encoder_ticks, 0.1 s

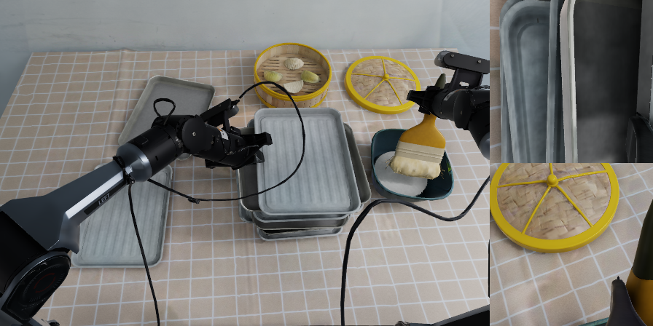R joints -12 97 -74 -10 27 13, 460 -424 180, 66 -23 -71, -33 -94 0, 31. L joints -35 103 -81 -29 39 -24, 347 -34 148, 26 -57 -78, 1 -80 60, 6. Camera -3 -2 727, 50 -1 -86, -2 -100 0
1907,3153,1202,1939,2356,2195,31,1652,3221,1129,1719,2491,1777,6

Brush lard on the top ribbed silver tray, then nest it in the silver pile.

1907,3143,1197,1949,2364,2188,0,1652,3221,1129,1719,2491,1777,0
